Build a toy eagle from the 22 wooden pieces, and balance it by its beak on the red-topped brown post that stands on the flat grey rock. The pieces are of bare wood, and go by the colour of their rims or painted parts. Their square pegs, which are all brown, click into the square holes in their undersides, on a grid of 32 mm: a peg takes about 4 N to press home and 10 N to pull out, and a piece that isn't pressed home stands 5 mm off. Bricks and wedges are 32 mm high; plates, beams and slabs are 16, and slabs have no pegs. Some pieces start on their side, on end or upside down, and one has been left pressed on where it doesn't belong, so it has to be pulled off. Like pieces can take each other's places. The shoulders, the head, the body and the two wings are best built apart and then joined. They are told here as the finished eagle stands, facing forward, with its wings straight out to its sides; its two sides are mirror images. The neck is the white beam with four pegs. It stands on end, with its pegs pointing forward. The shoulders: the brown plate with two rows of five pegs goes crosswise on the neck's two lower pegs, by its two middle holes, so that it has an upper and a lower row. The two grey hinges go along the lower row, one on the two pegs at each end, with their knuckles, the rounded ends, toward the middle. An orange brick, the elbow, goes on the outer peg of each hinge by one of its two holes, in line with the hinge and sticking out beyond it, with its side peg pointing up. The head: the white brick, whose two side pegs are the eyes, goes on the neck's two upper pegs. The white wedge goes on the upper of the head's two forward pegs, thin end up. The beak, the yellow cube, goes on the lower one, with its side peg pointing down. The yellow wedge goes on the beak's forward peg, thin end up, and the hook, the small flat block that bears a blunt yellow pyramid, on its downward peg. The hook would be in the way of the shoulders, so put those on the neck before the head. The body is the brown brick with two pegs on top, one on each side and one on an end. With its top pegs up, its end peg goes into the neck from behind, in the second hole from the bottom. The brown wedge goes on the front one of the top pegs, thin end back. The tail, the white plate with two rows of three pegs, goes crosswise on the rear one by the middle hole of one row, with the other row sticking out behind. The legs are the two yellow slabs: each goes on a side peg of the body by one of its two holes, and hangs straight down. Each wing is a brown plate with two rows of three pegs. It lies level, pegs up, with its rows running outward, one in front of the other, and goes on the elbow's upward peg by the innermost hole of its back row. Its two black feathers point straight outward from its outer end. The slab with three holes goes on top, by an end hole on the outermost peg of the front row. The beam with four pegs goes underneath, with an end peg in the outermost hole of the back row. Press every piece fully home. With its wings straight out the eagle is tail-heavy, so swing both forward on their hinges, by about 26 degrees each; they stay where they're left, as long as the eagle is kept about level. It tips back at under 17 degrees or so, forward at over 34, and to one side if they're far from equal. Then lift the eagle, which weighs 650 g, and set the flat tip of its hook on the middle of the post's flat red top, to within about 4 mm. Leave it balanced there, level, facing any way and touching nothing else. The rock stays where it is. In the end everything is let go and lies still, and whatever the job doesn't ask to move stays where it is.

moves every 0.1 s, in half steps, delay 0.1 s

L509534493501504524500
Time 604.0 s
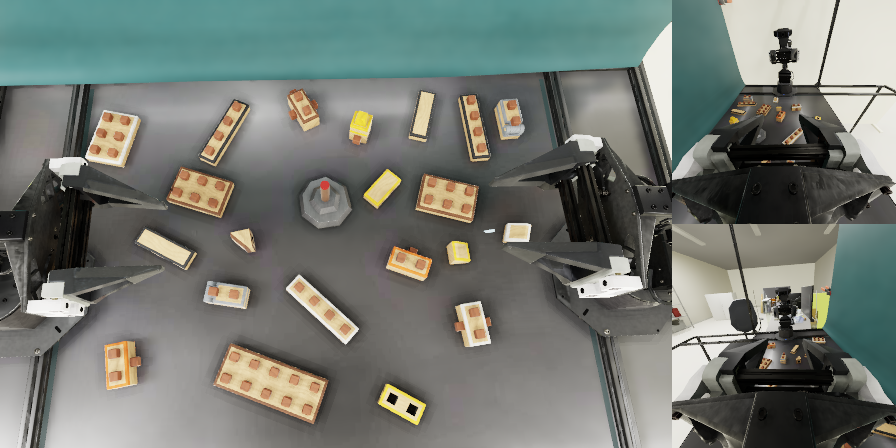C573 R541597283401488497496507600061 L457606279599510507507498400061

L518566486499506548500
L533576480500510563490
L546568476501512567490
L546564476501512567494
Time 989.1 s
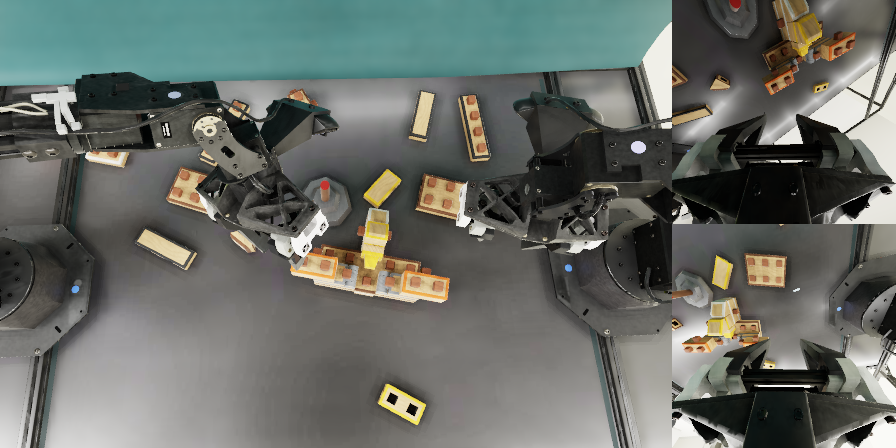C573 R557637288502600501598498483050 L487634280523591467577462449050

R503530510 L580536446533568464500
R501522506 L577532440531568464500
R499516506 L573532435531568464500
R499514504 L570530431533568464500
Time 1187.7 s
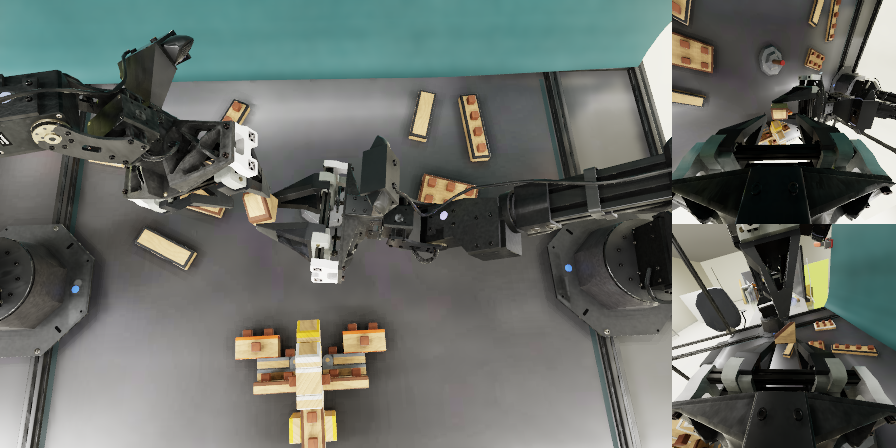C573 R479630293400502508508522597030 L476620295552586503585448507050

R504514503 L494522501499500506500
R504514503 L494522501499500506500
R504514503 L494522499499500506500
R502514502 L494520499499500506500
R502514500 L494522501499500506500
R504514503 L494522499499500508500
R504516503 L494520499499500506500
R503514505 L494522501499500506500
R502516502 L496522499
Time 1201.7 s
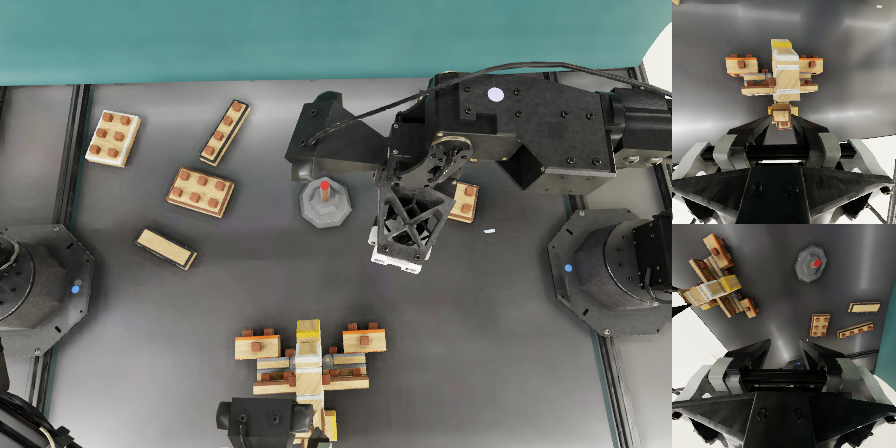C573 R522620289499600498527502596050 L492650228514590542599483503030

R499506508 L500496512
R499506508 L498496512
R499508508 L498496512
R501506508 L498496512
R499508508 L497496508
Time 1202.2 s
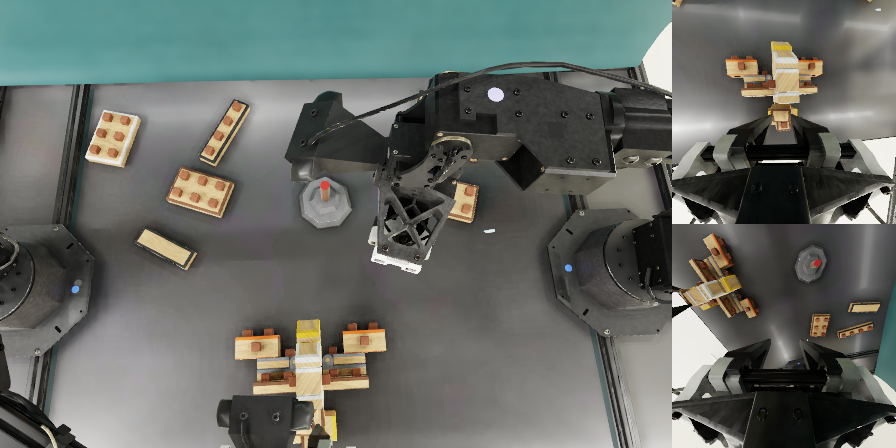C573 R522620289499600498527502596050 L492650229514590542599483503030

R499508508 L499496508
R499506510 L499494504
R499508508 L499496506
R526498504 L499464510
R549486497 L500434512
R588472492 L509392540497498504490
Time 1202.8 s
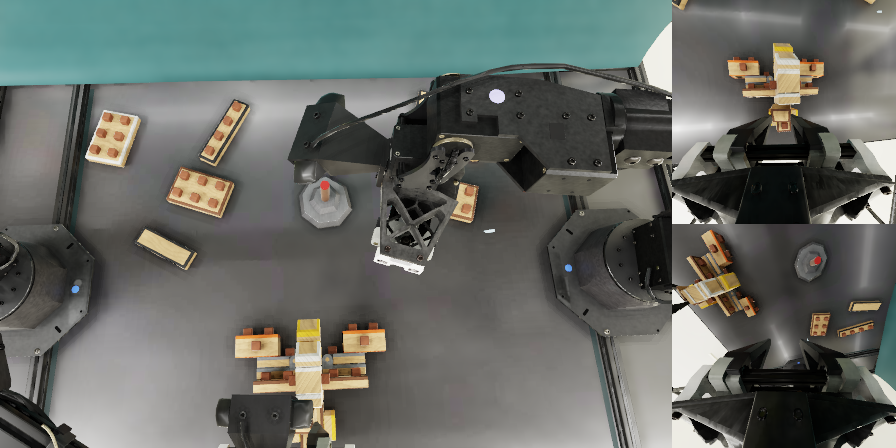C573 R524620289500600498527501596050 L492649230512589543599485504030

R615464485 L515360567493498505490
R597484487 L519380612489496507490
R568506493 L519412644487492508490
R528530502 L507454652485494508490
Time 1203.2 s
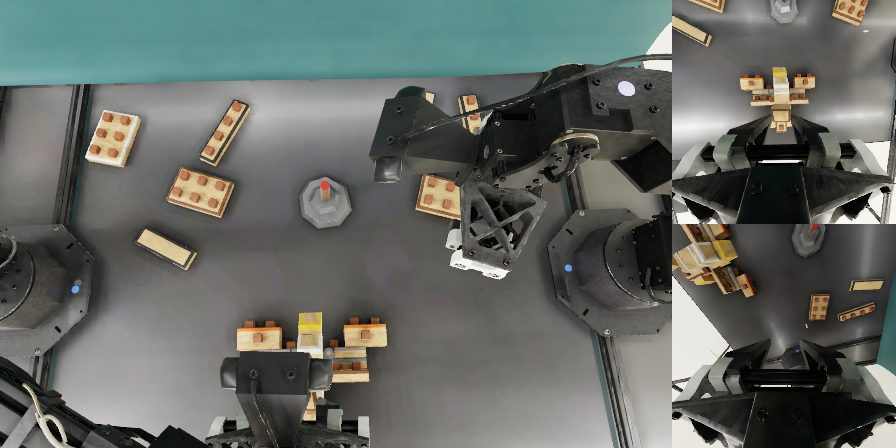C573 R541615286499600499527502596050 L494632245505592540600493504030

R503538508 L496472647483496508490
R492538513 L484506633481498505490
R494534515 L479536626483498506490
R496528514 L482576588488500502490
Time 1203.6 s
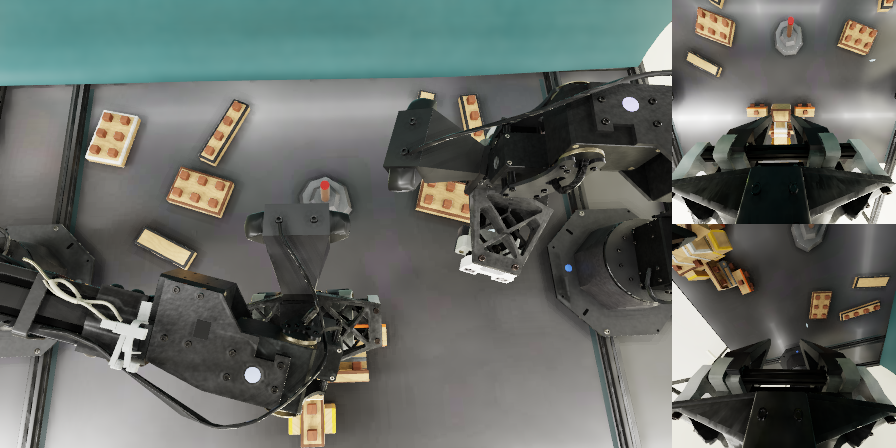C573 R542620287499600499527502596050 L493633270498595530600500506030

R496524512 L486608557492498501490
R499518510 L491622519
R499512508 L495626505
R499512508 L497616504
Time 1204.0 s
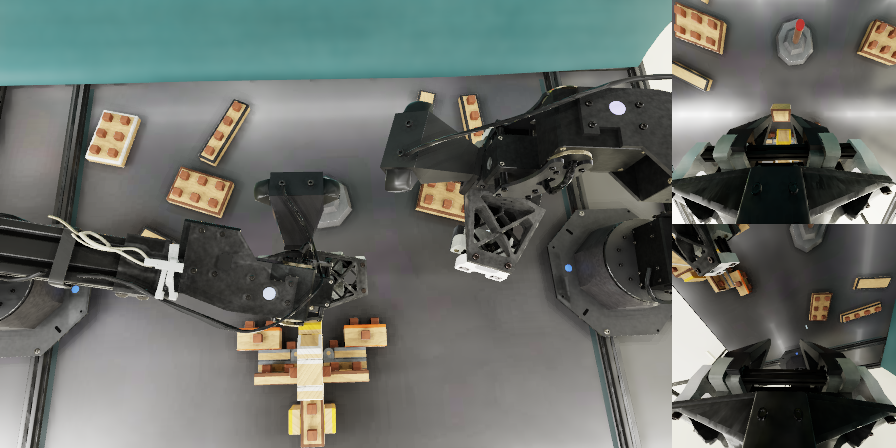C573 R542622287499600499527502596050 L492650277498596527600500507030

R499512508 L497598508
R499510508 L496574514
R499510508 L494558515
R499510508 L496540516
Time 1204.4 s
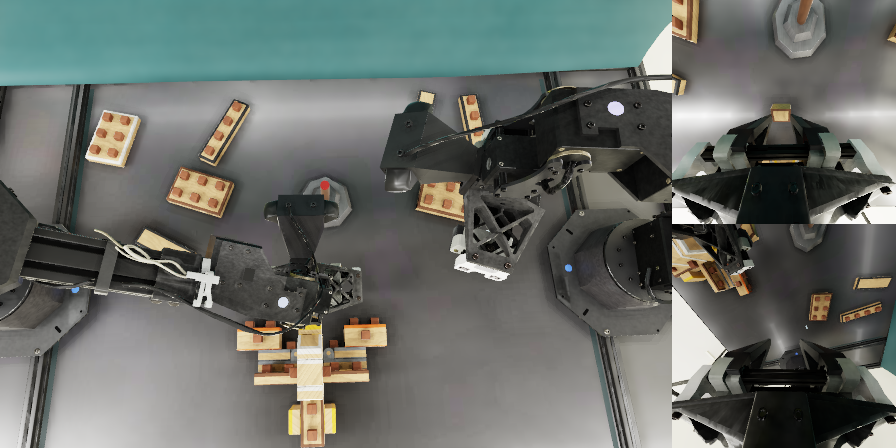C573 R542622288499600499527502596050 L492666278498596526600500506030

R499510508 L496532516
R499510508 L497520510
R497508508 L495518509
R497508508 L495510505
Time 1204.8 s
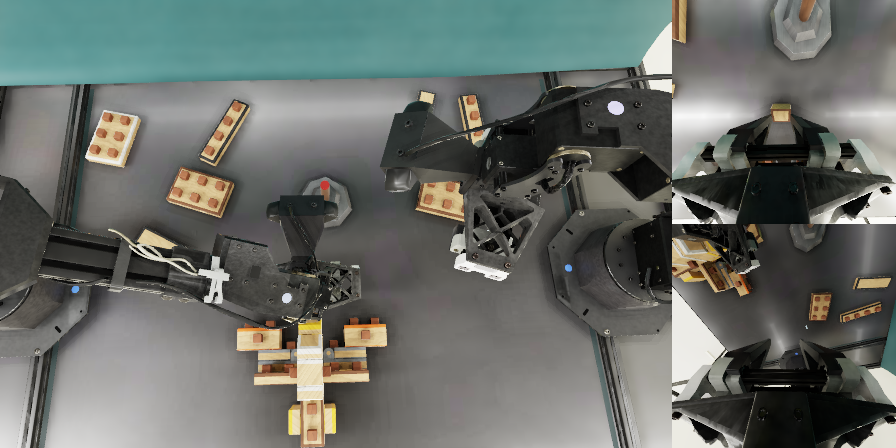C573 R542622288499600499527502596050 L492671279498596526600500506030

R499510508 L495510507
R499510506 L493510507
R501508506 L493510505
R500504502 L493512505
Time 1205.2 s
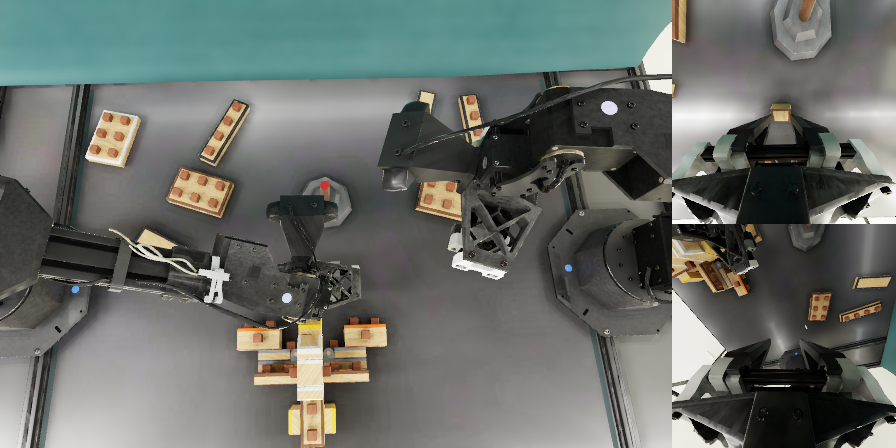C573 R541622288500600499527501596050 L492671279498596526600500506030

R499504504 L493510507
R500504502 L495508505
L495508505
L493508505
L495510505
L495510505
L495510505
L495510505
L493510505
L495508505
L493512505
L493510507
L493510505500500500521
L493510505500500502521
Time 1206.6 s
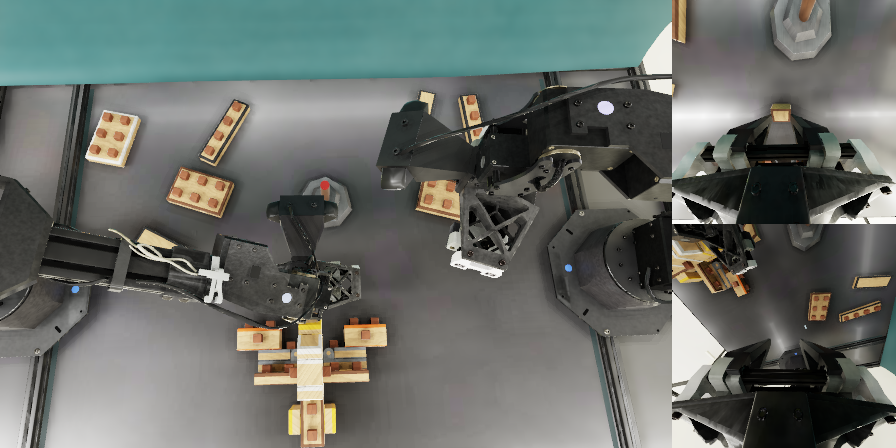C573 R541623289500600499528501596050 L492671279498596526600500506032

L495508505500498502517
L497504506
L497502504
L497502504
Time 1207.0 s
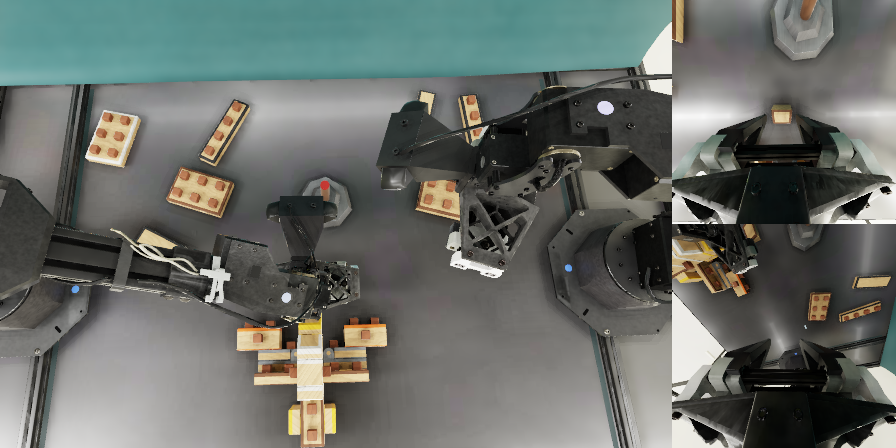C573 R541623289500600499528501596050 L491672280498596526600500506050

L495502503
L496468497
L497436492
L500400468
L505380448501502494500
L507426450501504494500
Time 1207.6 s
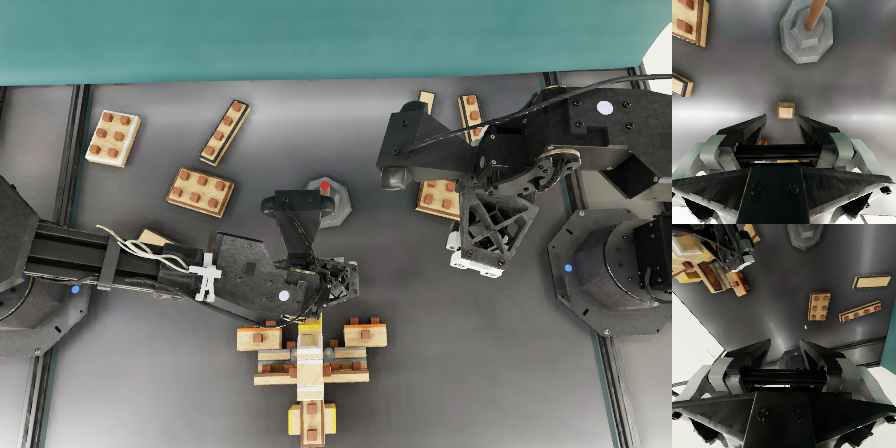C573 R541623289500600499528501596050 L490664278495596527600503508050

L511482465499504494500
L511518491
L511530508
L502534512
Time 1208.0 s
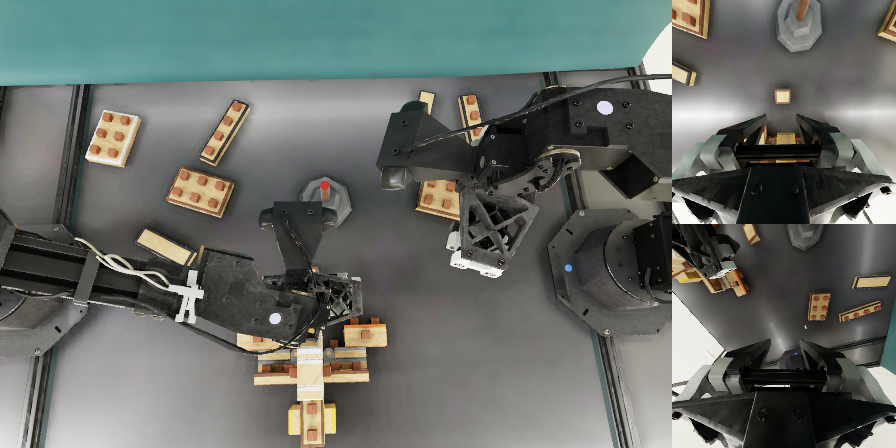C573 R541623289500600499528501596050 L492660273499596527600499505050

L500530518
L496520512
L497516510
L499508506
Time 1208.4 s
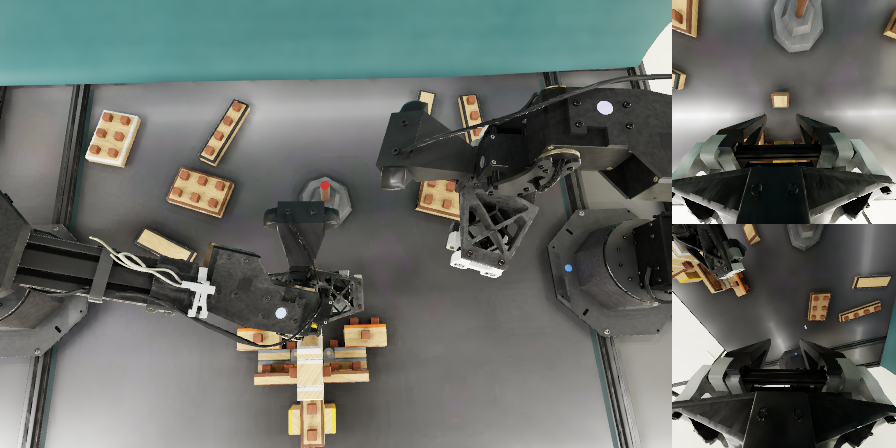C573 R541623289500600499528501596050 L492664275499596526600499506050

L495508505
L495506505
L495504505
L495502505
L495504505
L497502504
L497502506
L495502505
L497502506
L497502506
L495504503
L499502506
L497502504
L495502503
hold
L495504503
L497502504
L497504504
hold
L497504504
L497502506
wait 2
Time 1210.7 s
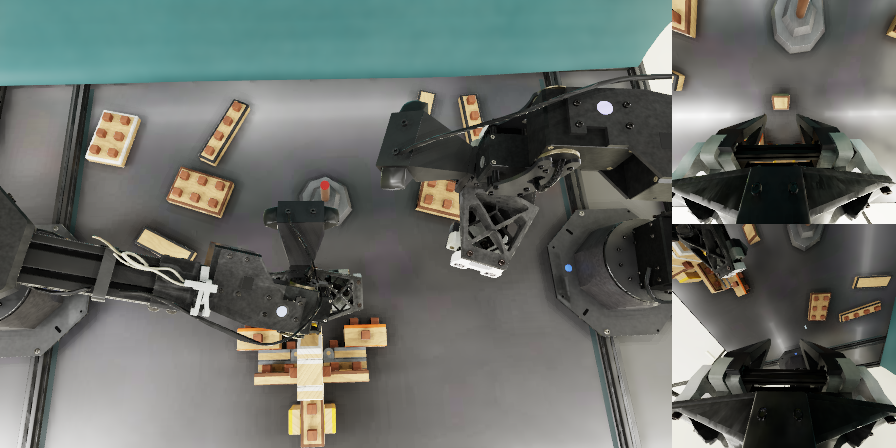C573 R541623289500600499528501596050 L492665276498596527600500506050

L498504502
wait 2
L497500506
L496498514500500502500
L496500516
L496504516502502502500
L496516512
L499528510
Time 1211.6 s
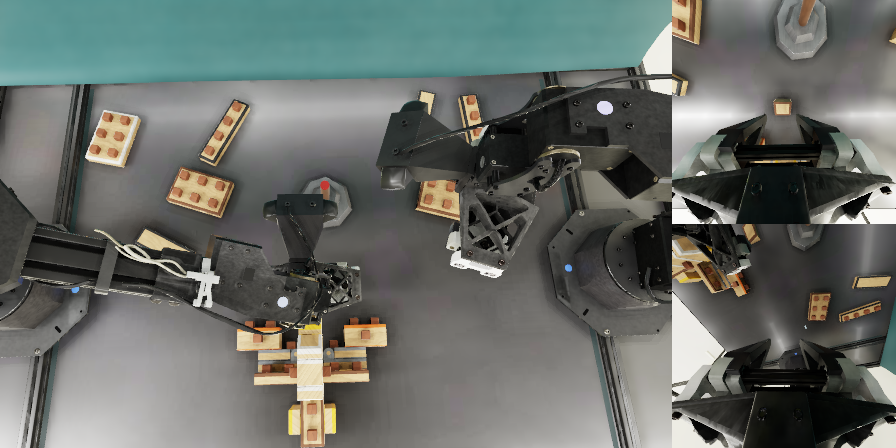C573 R541623289500600499528501596050 L491666278497596527600501506050

L501530510
L497530510
L497526508
L499520506
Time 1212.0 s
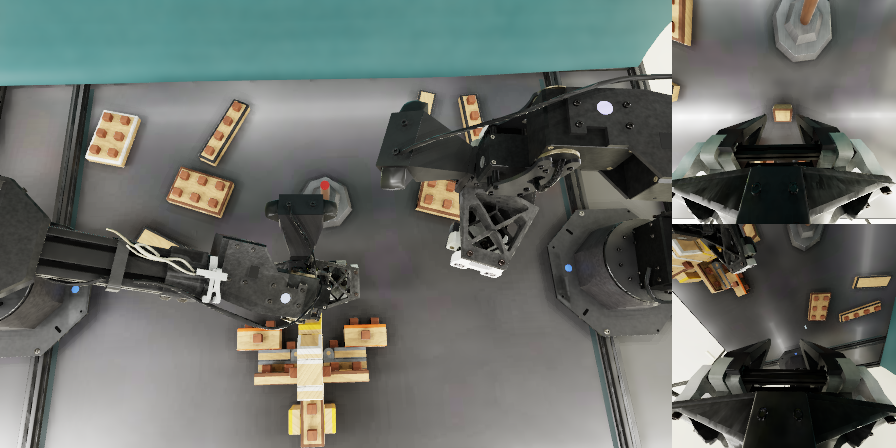C573 R541623289500600499528501596050 L491670280497596527600501506050

L500514502
L502508502
L498504502
hold
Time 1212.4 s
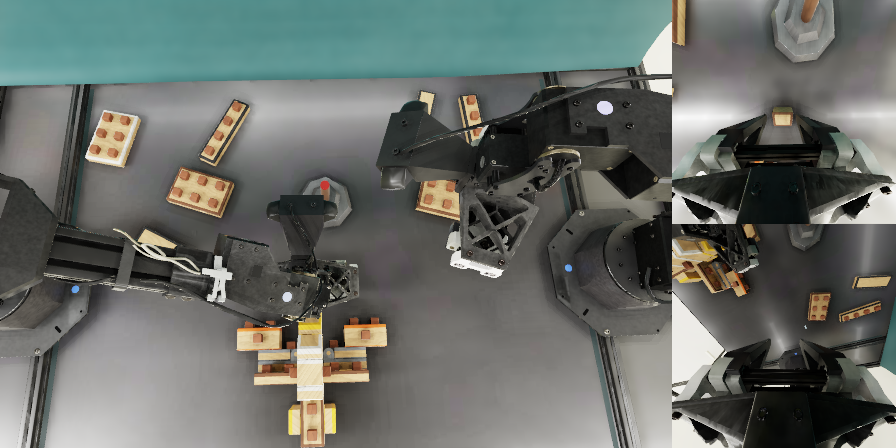C573 R541623289500600499528501596050 L491673280497596527600501506050

L498502498500502500460
L500502500500502500460
L500502500500502500464
L498502500500500502470
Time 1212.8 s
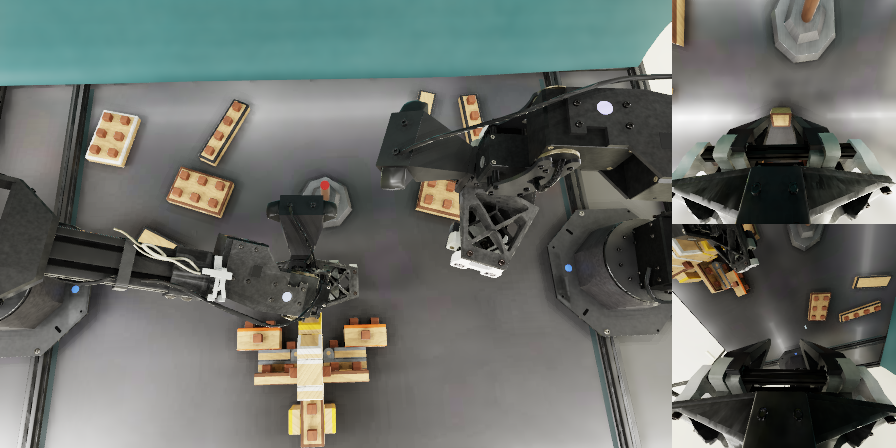C573 R541623289500600499528501596050 L491673281498596527600501505030

L500502498500502502470
L500502500500502500470
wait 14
L498470498
L498440498
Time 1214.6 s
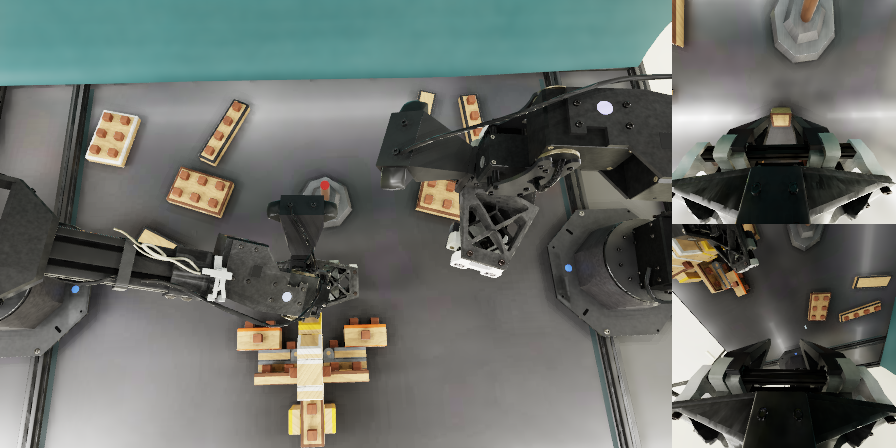C573 R541623289500600499528501596050 L491673281497596527600501505030

L500388498
L513342496499500494490
L515322492499498492490
L512322489499498494490
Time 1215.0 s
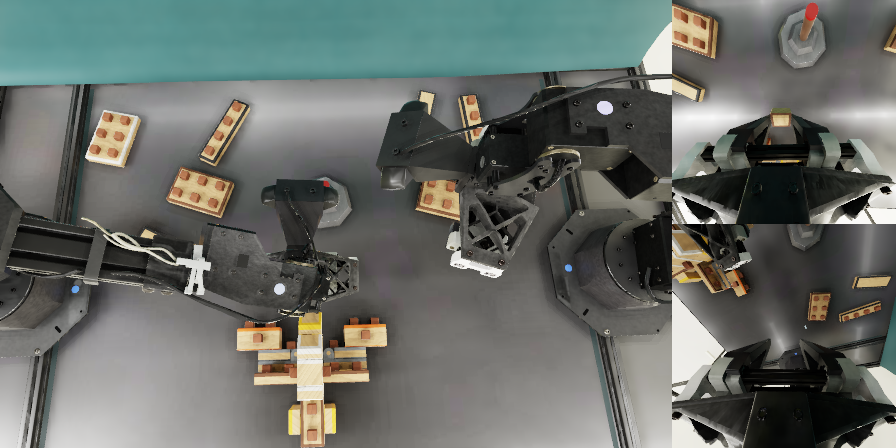C573 R541623289500600499528501596050 L490654281494596528600504505030

L514342456503500492490
L519362422507500491490
L519402377510502487490
L519438349512504485490
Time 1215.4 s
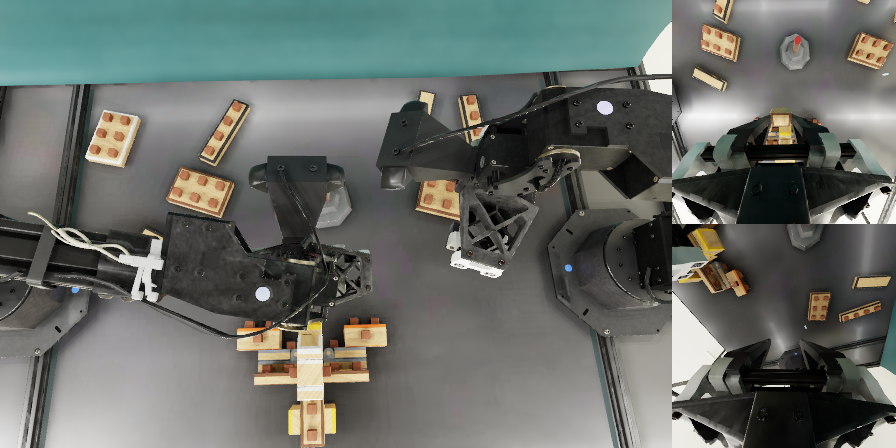C573 R541623289500600499528501596050 L492634274496595531600502507030

L507474344514502486490
L501482343514502484490
L491488345513502482490
L484490348513502482490
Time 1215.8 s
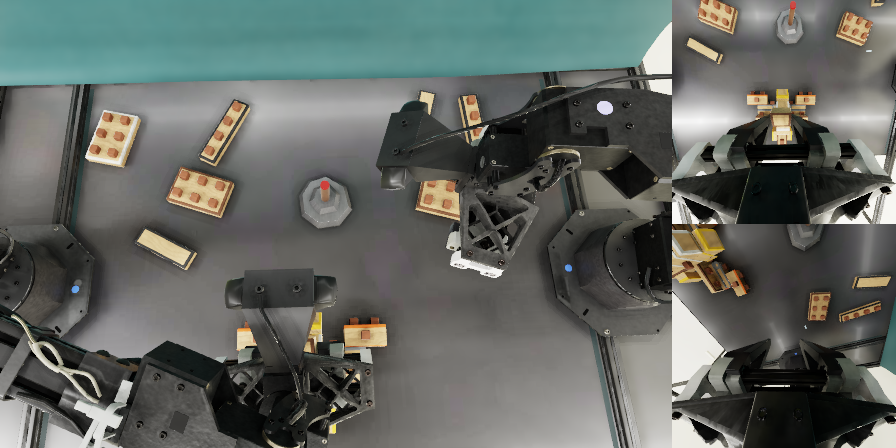C573 R541623289500600499528501596050 L492630249503592539600494507030

L489520373508502483490
L493548400506502485490
L507568446503502490490
L511578479
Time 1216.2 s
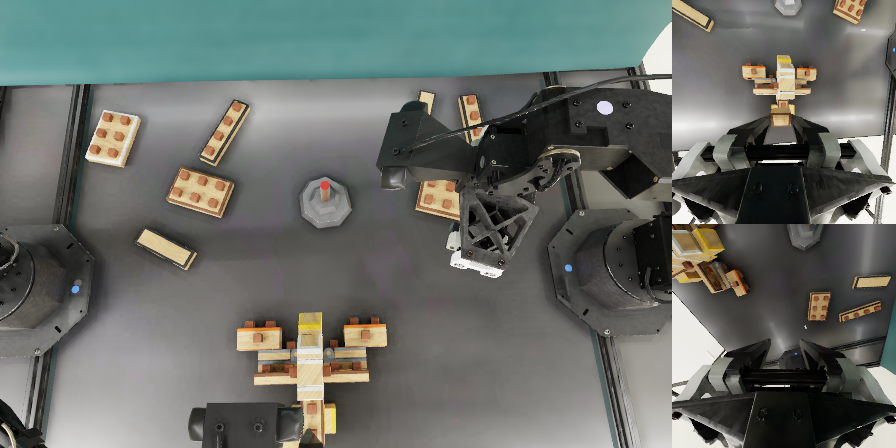C573 R541623289500600499528501596050 L490635229511589544599485505030

L510566497
L509550505
L509532507
L509522509
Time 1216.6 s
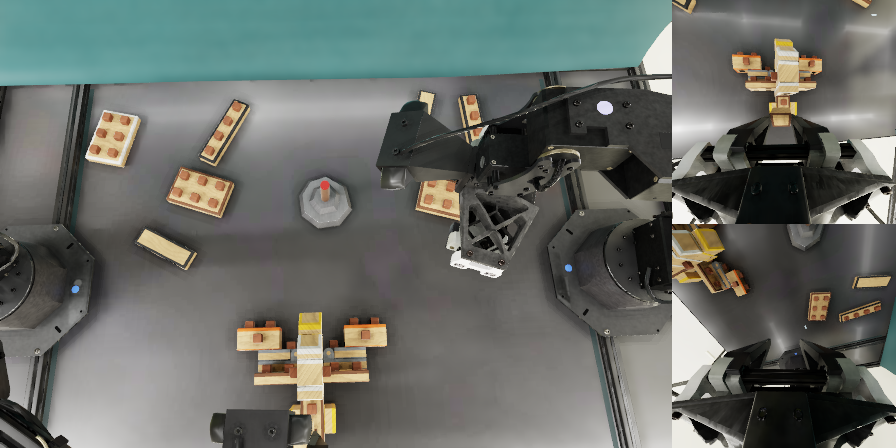C573 R541623289500600499528501596050 L492647228512589544599484504030

L505514505
L503510505
L502506502
hold
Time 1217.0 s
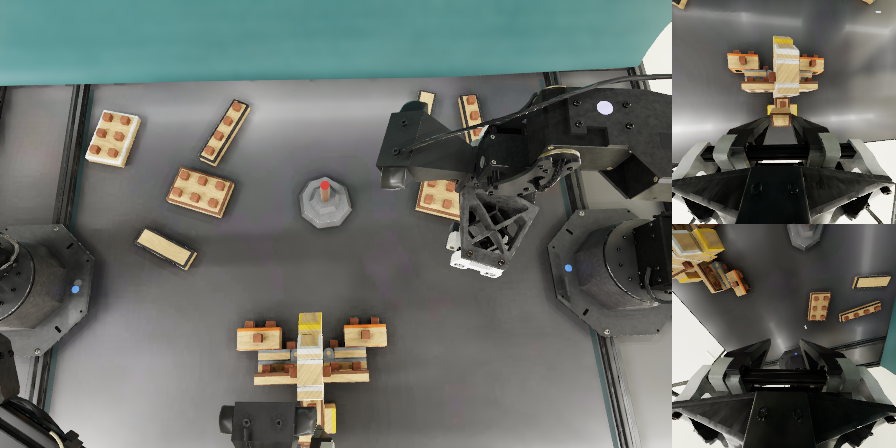C573 R541623289500600499528501596050 L493650229512589544599484504030

hold
L502496500
L502496500
hold
L499498506500500498490
L501498510500504498490
L498496512
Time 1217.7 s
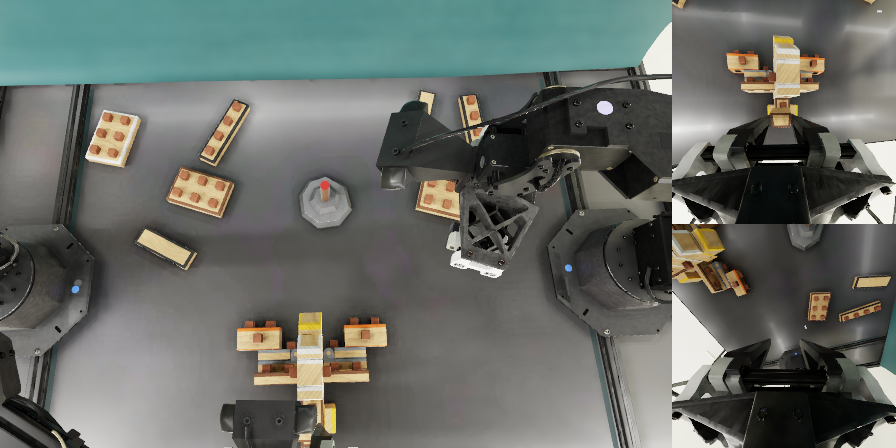C573 R541623289500600499528501596050 L493651229512589544599485504030

L501488510
L503488506
L507486507
L509484509
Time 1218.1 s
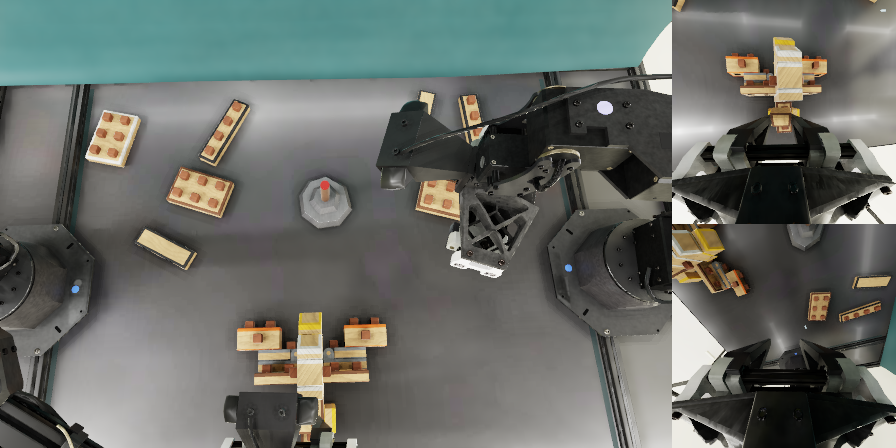C573 R541623289500600499528501596050 L493653231512589545599485503030

L505488507
L505490507
L504490503
L504492501
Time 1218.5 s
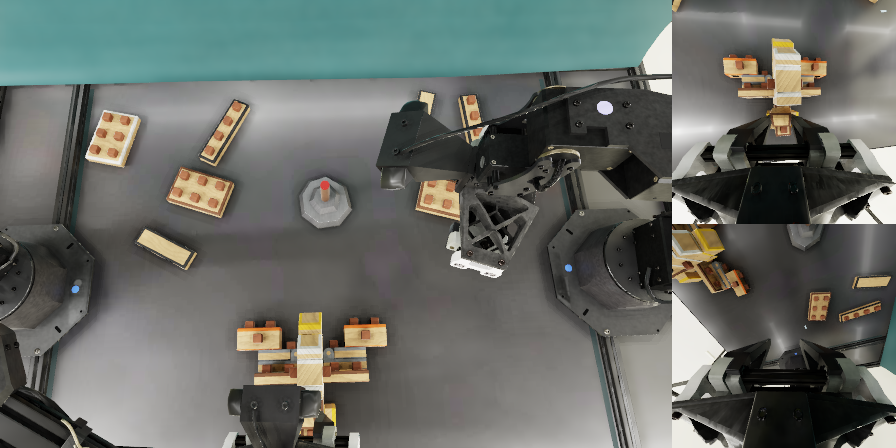C573 R541623289500600499528501596050 L493654232512589545599485503030

L500494498
L500500500500500500490
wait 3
L505500509
L508498515498498498490
L509500519
L509500525
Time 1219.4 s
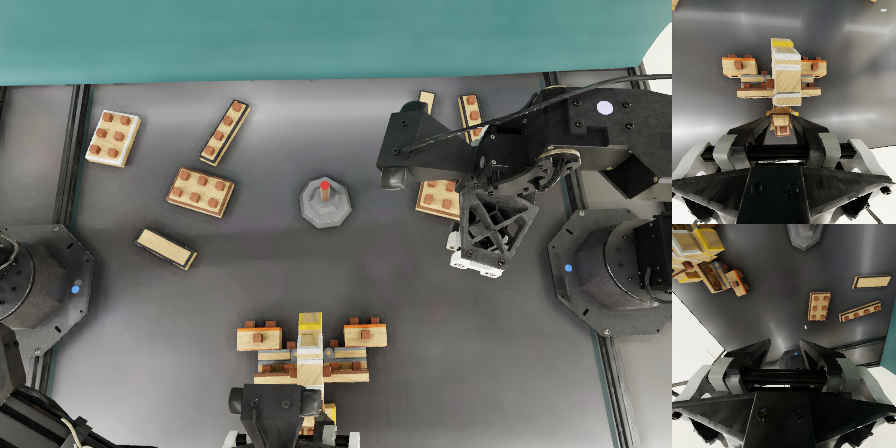C573 R541623289500600499528501596050 L493655232513589544599484503030

L507498523
L511496526
L513494522
L515492522500496498490
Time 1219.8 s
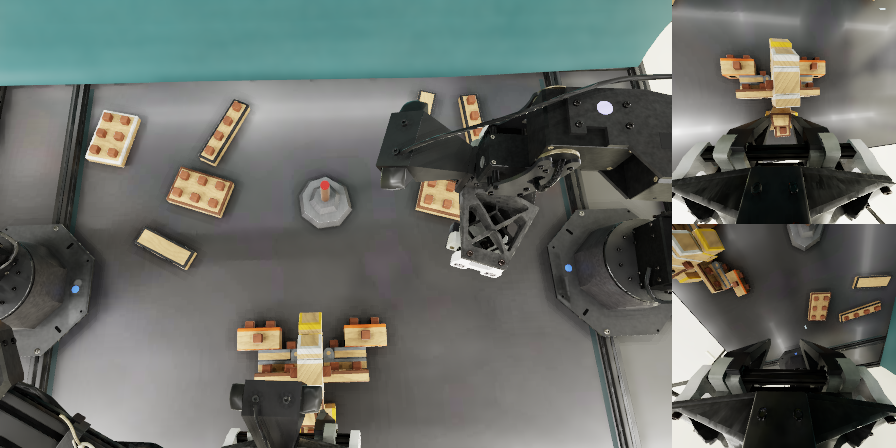C573 R541623289500600499528501596050 L494654233513589544599484502030

L516492516
L513494508
L514496504
L514498504
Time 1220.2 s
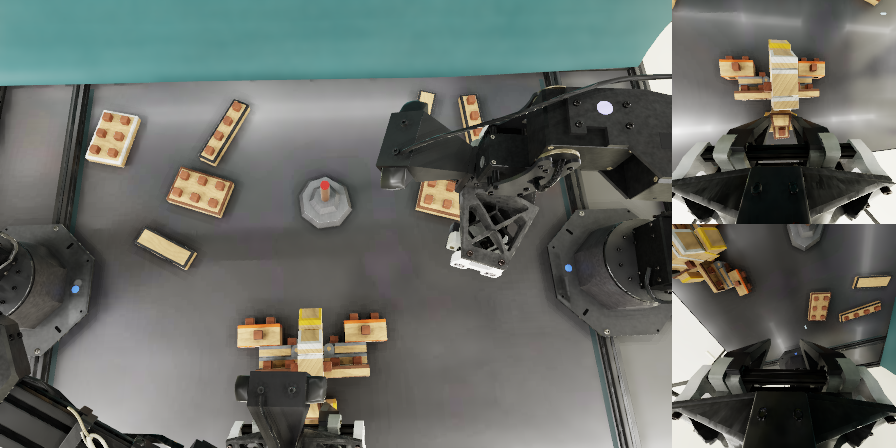C573 R541623289500600499528501596050 L495655235512589544599485504030

L513498506494498501490
L511498506491498507490
L511496506487498508490
L509498505486498510490
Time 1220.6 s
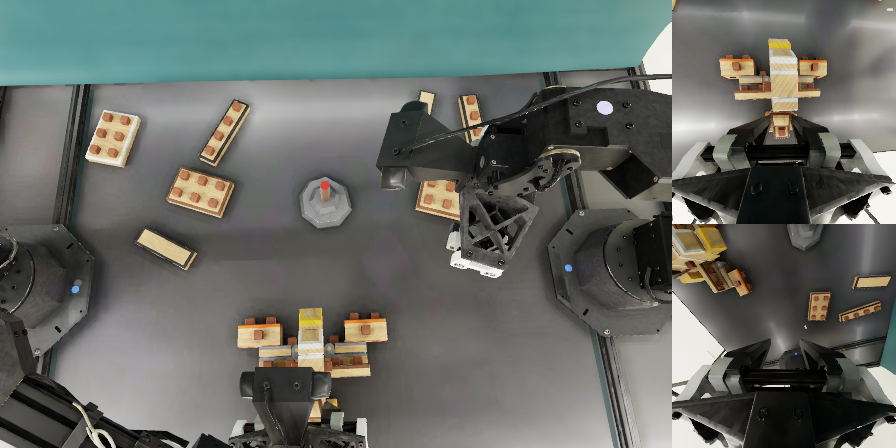C573 R541623289500600499528501596050 L495655235509591541599488505030

L511498506485498510490
L511498506485498510490
L512496504486498510490
L510498503487498508490
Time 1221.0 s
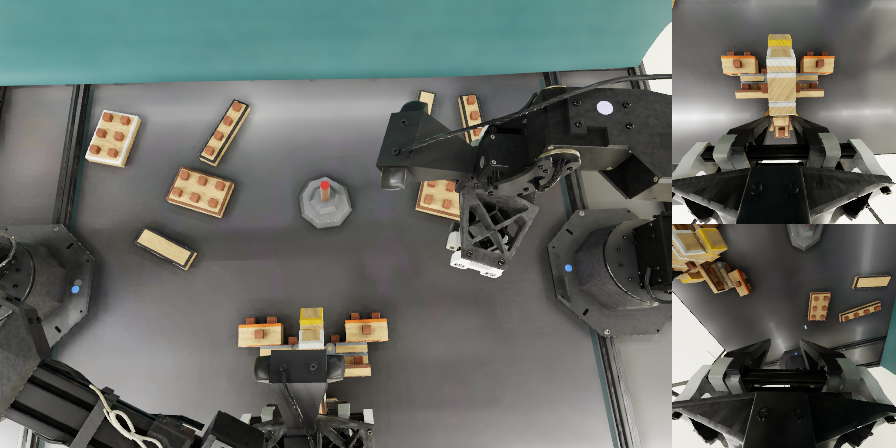C573 R541623289500600499528501596050 L495656235502594533600496506030

L508496501489498507490
L506496497491500505490
L503498492
L501496490
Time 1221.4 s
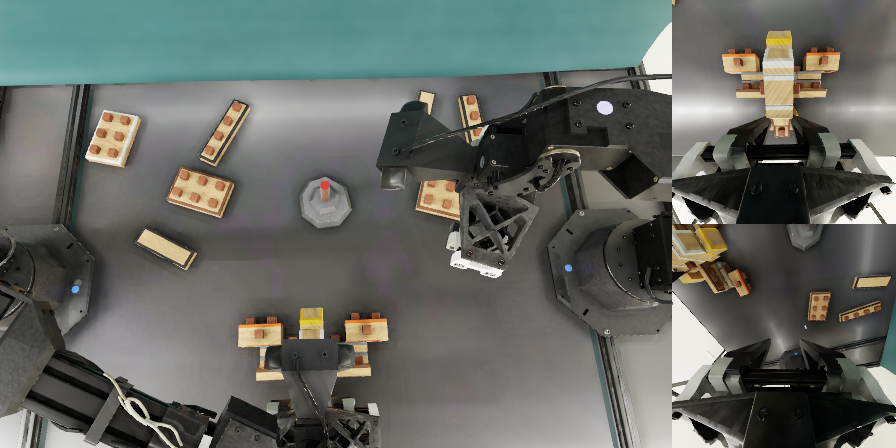C573 R541623289500600499528501596050 L496656236497596528600501506030

L503494490
L501496490
L501496490
L503496490
L500500500500500500490
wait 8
L502504500
L500506498
L500510500
L498518500
L498514500
L496518499502500502490
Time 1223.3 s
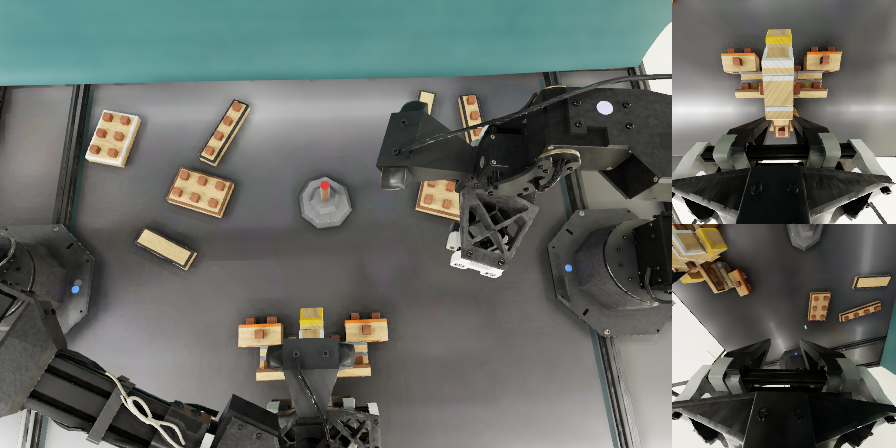C573 R541623289500600499528501596050 L496657236497596528600502506030

L496520501
L494522499
L494520499502500500490
L496518501505498497490
L496522497506500501490
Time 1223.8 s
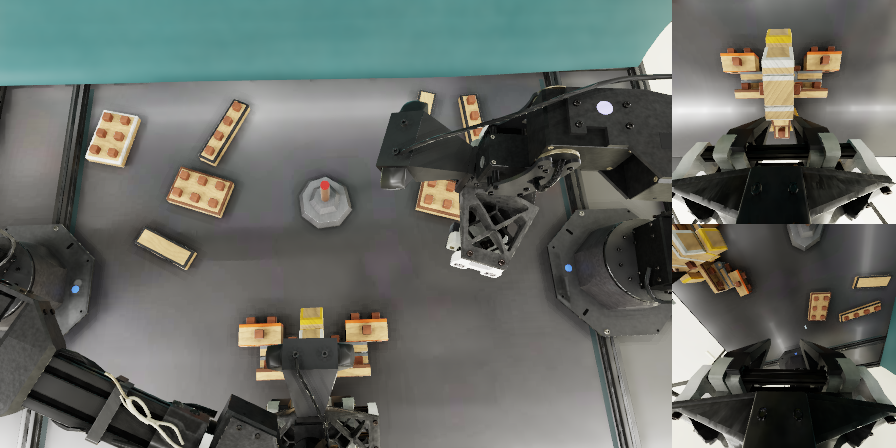C573 R541623289500600499528501596050 L495657236498596528600501506030

L494524499509500507490
L494528499502500512490
L494532501498498516490
L492530501493498509490
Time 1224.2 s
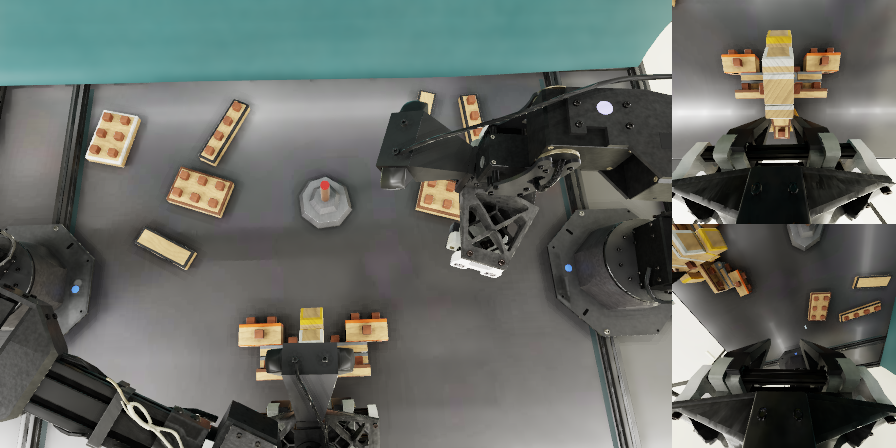C573 R541623289500600499528501596050 L496657236496595530600502506030

L492536501489498505490
L500500500500500500490
L500500500500500500490
L498510500
